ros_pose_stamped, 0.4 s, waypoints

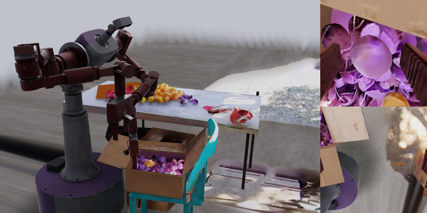R 381 -410 122, -1 -3 -100, -1 -100 3, 92. L 337 -184 -169, 9 -15 -98, -44 88 -18, 52. Camera 1006 -1613 738, -32 88 -34, 94 34 0
right_pose: {position: {x: 0.3806, y: -0.4097, z: 0.1220}, orientation: {x: 1.000, y: -0.004, z: -0.005, w: 0.016}}
right_gripper: {position: 0.0920}
left_pose: {position: {x: 0.3372, y: -0.1836, z: -0.1689}, orientation: {x: -0.230, y: 0.969, z: -0.086, w: 0.027}}
left_gripper: {position: 0.0523}

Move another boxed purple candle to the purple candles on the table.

right_pose: {position: {x: 0.3797, y: -0.4072, z: 0.1220}, orientation: {x: 1.000, y: -0.003, z: -0.005, w: 0.017}}
left_pose: {position: {x: 0.3383, y: -0.1847, z: -0.1764}, orientation: {x: -0.231, y: 0.969, z: -0.085, w: 0.026}}
left_gripper: {position: 0.0521}
